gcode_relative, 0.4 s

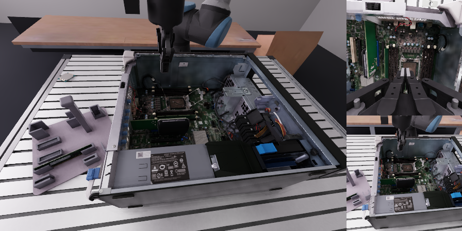R 330 130 195, 1 1 -100, -78 -63 -1, 1. Camera 631 313 414, -57 -26 -78, -50 87 7

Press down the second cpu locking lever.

G91 G1 X-0.1 Y8.5 Z-32.3 A-0.1 B0.0 C-0.5 S0.0
